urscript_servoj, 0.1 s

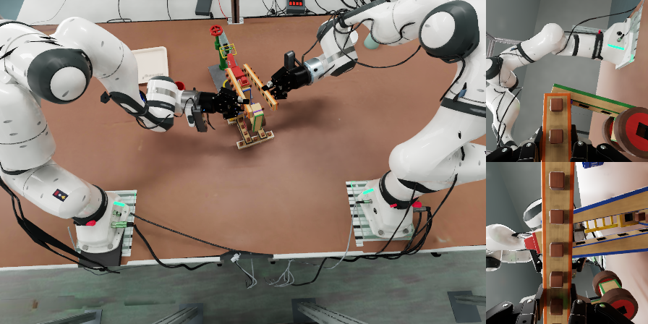R joints -4 30 25 -125 78 98 -49, 361 -97 218, -41 91 0, -19 -9 -98, 32. L joints -32 24 -7 -135 -117 97 -118, 300 -23 228, -20 -97 9, -19 -5 -98, 32. Camera -257 11 1030, 39 -1 -92, -5 -100 -1
servoj([-0.0689, 0.5180, 0.4409, -2.1875, 1.3696, 1.7065, -0.8618]) # right
rq_move(165) # right
servoj([-0.5536, 0.4206, -0.1148, -2.3494, -2.0459, 1.6869, -2.0572]) # left
rq_move(163) # left

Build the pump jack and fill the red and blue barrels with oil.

servoj([-0.0681, 0.5196, 0.4479, -2.1878, 1.3819, 1.7120, -0.8593]) # right
rq_move(255) # right
rq_move(255) # left
